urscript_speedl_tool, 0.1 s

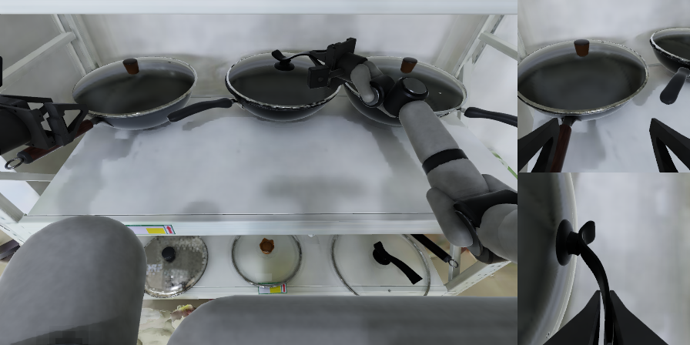R 141 257 662, -63 4 78, -5 -100 1, 7. L -357 254 413, 26 19 95, 96 0 -26, 76. Base. Camera 21, 0 72 70, 100 0 0

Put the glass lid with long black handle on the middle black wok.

speedl(in_tool([0.005, 0.024, 0.003, -0.13, -0.04, 0.00]), a=5) # right
rq_move(123) # right
speedl(in_tool([0.000, 0.000, 0.000, 0.00, 0.00, 0.00]), a=5) # left
rq_move(40) # left
set_base([0.000, 0.000, 0.00])
